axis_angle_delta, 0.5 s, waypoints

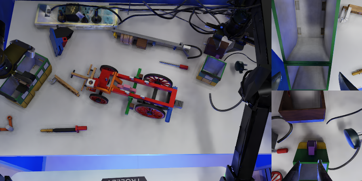R 447 -339 111, -6 3 -100, -46 -89 0, 28. L 339 323 95, 0 -1 -100, -47 -88 1, 86. Camera -4 10 856, 38 -7 -92, -4 -100 6

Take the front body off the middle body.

right position: 0.0 0.0 0.0
left position: 0.3 0.2 -5.1; rotation: 0.39 -0.14 -0.91 0.9; gripper: 8.6
